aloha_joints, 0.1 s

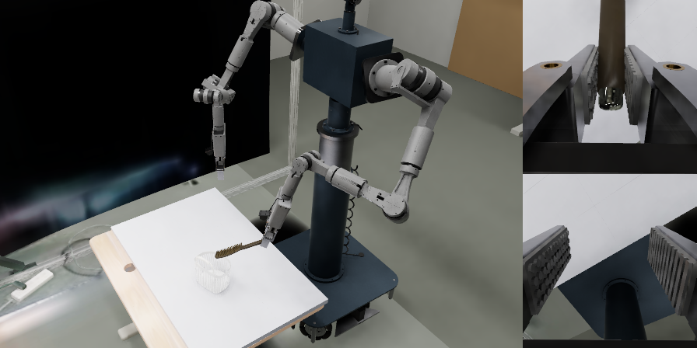R joints -62 91 72 -101 26 115 75, 420 -184 240, 1 0 -100, -51 -86 0, 51. L joints 51 76 -42 -100 -37 80 -31, 478 230 227, 24 -20 -95, -64 -76 -1, 15. Torso joints 167. Base. Camera 1138 1252 1327, -44 -70 -56, -85 53 0
[0.895, 1.325, -0.725, -1.737, -0.652, 1.395, -0.540, 0.19, -1.087, 1.593, 1.260, -1.758, 0.446, 2.002, 1.303, 0.63, 0.167, 0.000, 0.000, 0.000]

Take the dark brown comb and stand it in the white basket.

[0.876, 1.329, -0.720, -1.719, -0.676, 1.408, -0.541, 0.00, -1.087, 1.593, 1.260, -1.758, 0.446, 2.002, 1.303, 0.65, 0.167, 0.000, 0.000, 0.000]
